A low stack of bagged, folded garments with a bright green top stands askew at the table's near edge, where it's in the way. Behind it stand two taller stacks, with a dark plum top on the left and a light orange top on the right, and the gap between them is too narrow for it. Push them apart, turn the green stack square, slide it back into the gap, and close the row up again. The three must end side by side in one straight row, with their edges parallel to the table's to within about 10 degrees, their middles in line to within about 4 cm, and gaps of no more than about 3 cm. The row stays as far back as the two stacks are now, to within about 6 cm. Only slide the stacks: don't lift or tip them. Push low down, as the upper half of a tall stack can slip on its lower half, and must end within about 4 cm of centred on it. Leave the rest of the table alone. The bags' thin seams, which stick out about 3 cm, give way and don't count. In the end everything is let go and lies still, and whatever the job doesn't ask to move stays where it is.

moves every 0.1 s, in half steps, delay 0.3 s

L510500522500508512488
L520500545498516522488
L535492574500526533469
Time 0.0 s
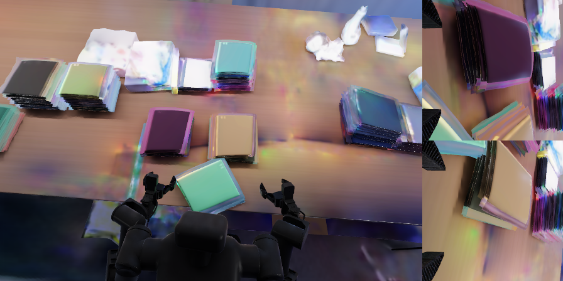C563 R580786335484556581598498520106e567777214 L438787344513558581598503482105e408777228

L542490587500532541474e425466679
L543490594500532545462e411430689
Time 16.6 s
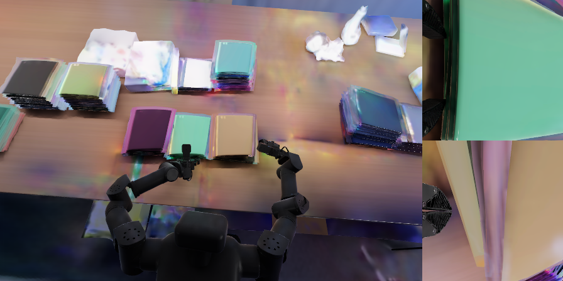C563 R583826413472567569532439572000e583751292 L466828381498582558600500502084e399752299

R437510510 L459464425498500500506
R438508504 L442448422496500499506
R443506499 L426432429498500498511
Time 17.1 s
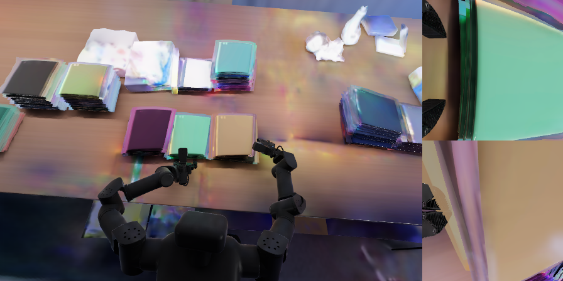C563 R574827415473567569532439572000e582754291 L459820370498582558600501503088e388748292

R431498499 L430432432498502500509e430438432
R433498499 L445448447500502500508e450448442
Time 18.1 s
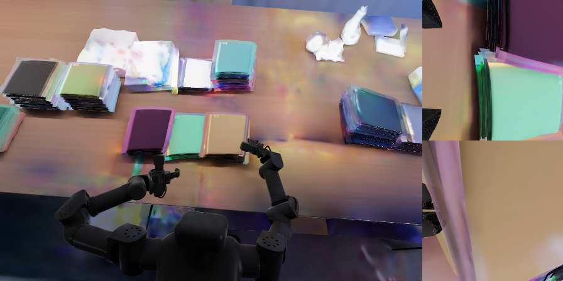C563 R560827415473567569532439572000e579759288 L439799353498581558600500503105e367730275

R488500500 L499504496
R490500500
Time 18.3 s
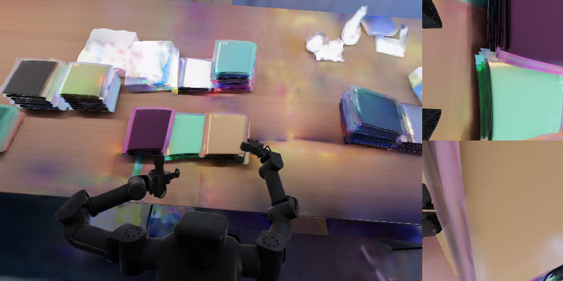C563 R560827415473567569532439572000e579759288 L439799352498581558600500503105e367731275

R490500500
R490500500
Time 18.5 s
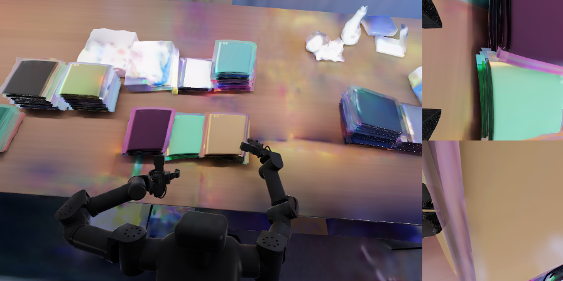C563 R560827415473567569532439572000e579759288 L438800352498582558600500503105e367731274

R490500500
R518492493500498502514
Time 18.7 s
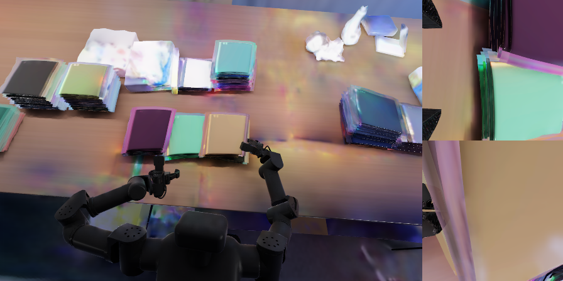C563 R560827415473567569532439572000e579759288 L438800352498582558600500503105e367731274

R545484486500498502505
R565462470500500500519
R570448452500502500516
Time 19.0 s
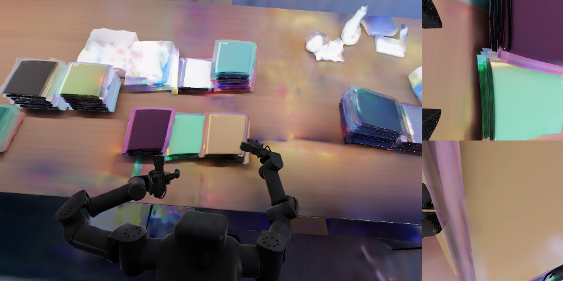C563 R561826414471567569531439573004e580759287 L438800352498582558600500503105e367731274

R558428432500502500540
R550416418500502498540
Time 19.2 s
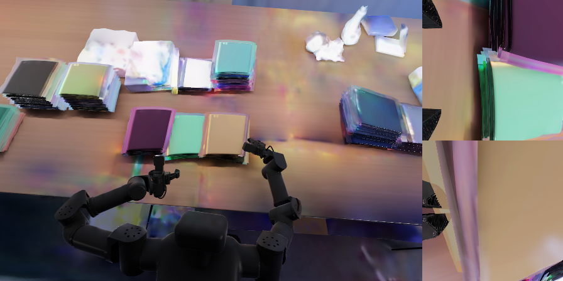C563 R565823412471567568531439573007e584759284 L438800352498582558600500503105e367731274

R542412418502500498540
R540416420500500498540
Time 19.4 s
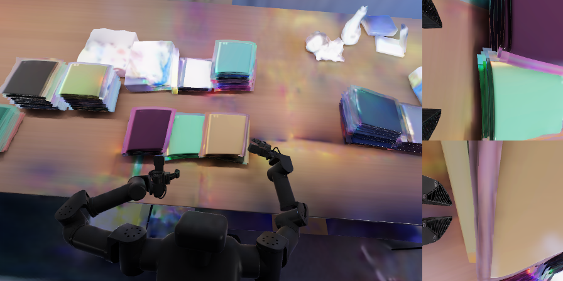C563 R572814403471567568532439573034e594758274 L438800352498582558600500503105e367731274

R534436437500502498540
R527452456500502498539
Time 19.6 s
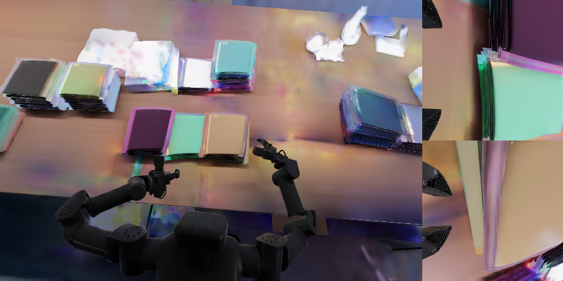C563 R574807397471567569532439573054e599757267 L438800352498582558600500503105e367731274

R517480477498502500526
R514494492500502500514
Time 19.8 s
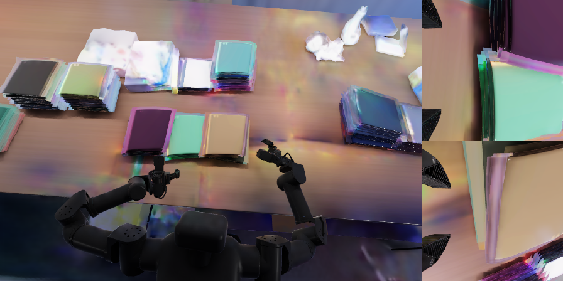C563 R577799390471566569531439572079e604755261 L438800352498582558600500503105e367731274

R509502498
R508500500
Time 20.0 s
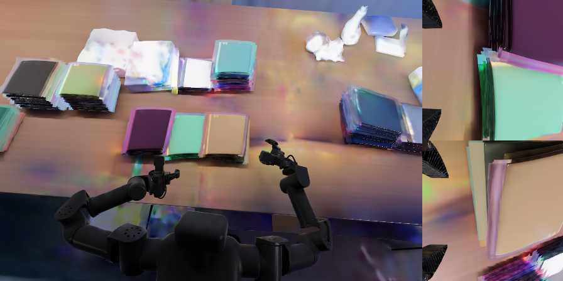C563 R578797387471567569532439573103e607753258 L438800352498582558600500503105e367731274

R510498502
R510498502
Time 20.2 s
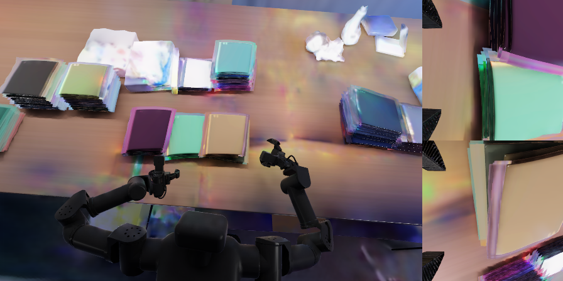C563 R578797387471567569532439573106e607753257 L438800352498582558600500503105e367731274

R508498502
R504498501
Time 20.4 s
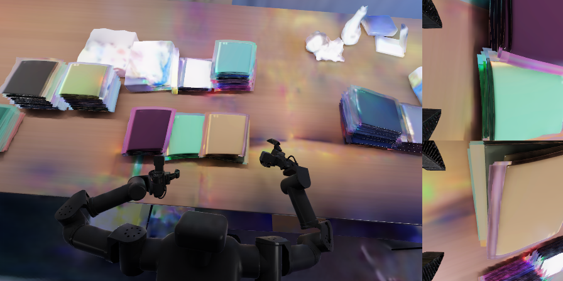C563 R578797387471567569532439573106e607753257 L438800352498582558600500503105e367731274

hold
hold
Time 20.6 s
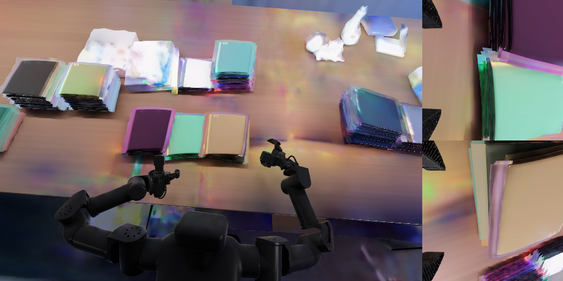C563 R579797387471567569532439573106e607753257 L438800352498582558600500503105e367731274

hold
hold
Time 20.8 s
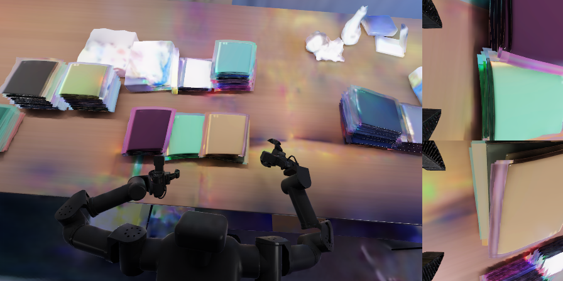C563 R579797387472567569532439572106e607753257 L438800352498582558600500503105e367731274

hold
hold
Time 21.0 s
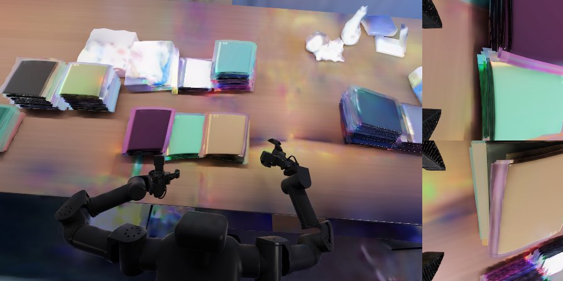C563 R579797387472567569532439572106e607753257 L438800352498582558600500503105e367731274

hold
hold
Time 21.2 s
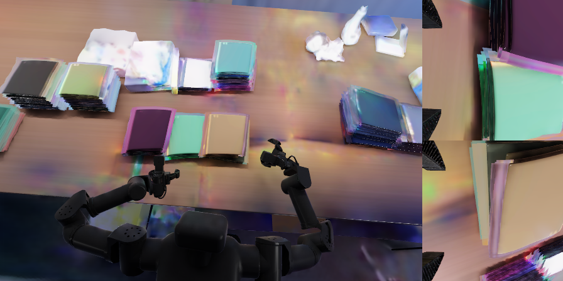C563 R579797387472567569532439572106e607753257 L438800352498582558600500503105e367731274

hold
hold
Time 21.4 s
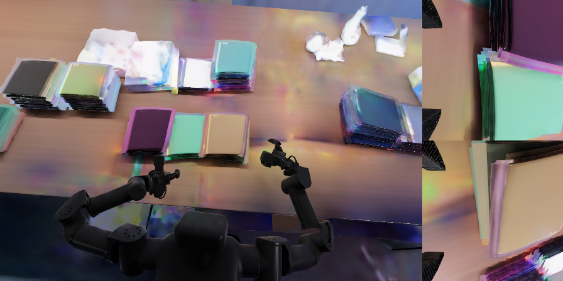C563 R579797387472567569532439572106e607753257 L438800352498582558600500503105e367731274

hold
hold
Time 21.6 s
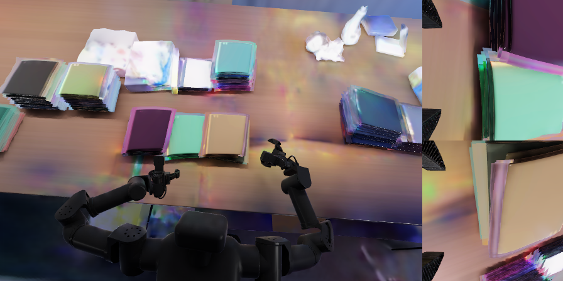C563 R579797387472567569532439572106e607753257 L438800352498582558600500503105e367731274

hold
hold
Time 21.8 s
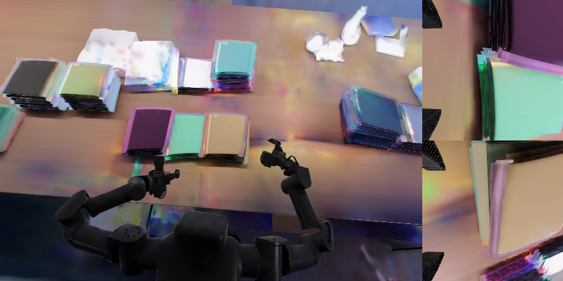C563 R579797387472567569532439572106e607753257 L438800352498582558600500503105e367731274

done
